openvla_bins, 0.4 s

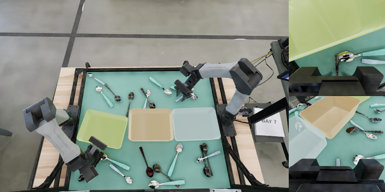R 230 11 1093, -50 71 50, -61 -70 37, 44. L -285 367 932, 9 22 97, 85 49 -19, 36. Camera 1019, -1 -42 -91

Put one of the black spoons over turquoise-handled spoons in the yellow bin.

128 129 129 128 128 128 153 127 128 131 129 127 128 125
